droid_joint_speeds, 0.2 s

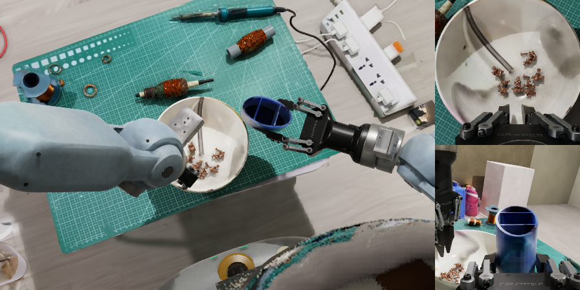R joints -83 50 16 94 13 23 -25, 370 -141 145, 64 73 -25, 77 -61 19, 49. L joints -32 -75 112 -102 -112 22 -25, 340 25 64, 9 -15 -98, -87 -50 0, 17. Camera 107 40 1080, 25 -9 -97, -34 -94 0

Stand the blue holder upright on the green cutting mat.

[-0.26, 0.01, 0.26, -0.09, 0.22, 0.06, -0.06, 0.94, 0.00, 0.00, -0.01, 0.00, 0.01, 0.01, 0.00, 0.85]
